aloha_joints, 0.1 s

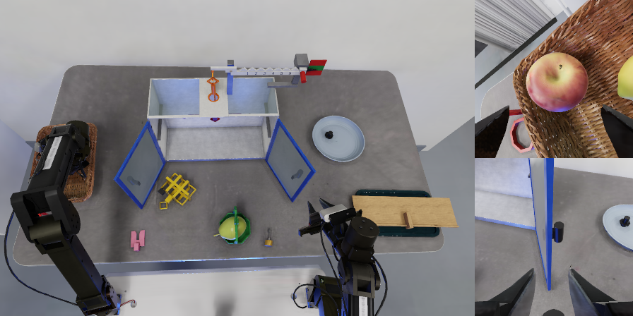R joints -11 28 33 -36 -22 -14, 233 -282 201, 83 22 -51, 26 -97 0, 30. L joints 11 118 94 -68 -42 -48, 353 487 103, -19 64 -74, 79 -35 -51, 83. Camera 7 -18 1002, 42 -6 -91, -3 -100 5
[0.198, 2.053, 1.639, -1.194, -0.740, -0.835, 0.98, -0.196, 0.491, 0.583, -0.626, -0.382, -0.238, 0.35]

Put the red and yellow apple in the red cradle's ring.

[0.254, 2.058, 1.613, -1.119, -0.714, -0.664, 0.98, -0.196, 0.491, 0.583, -0.626, -0.382, -0.238, 0.36]
